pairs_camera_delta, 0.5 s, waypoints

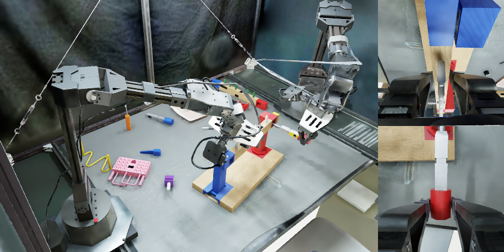R 346 40 952, -14 64 76, 68 -49 54, 23. L 161 49 922, 32 46 83, -76 -40 52, 20. Camera 755, 0 -80 -60

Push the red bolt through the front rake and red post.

R: position x=-8 y=-11 z=+8 rotation rx=-0.3 ry=+0.0 rz=+0.2 grip=-23 | L: position x=+0 y=+0 z=+0 rotation rx=+0.0 ry=+0.1 rz=+0.1 grip=-20
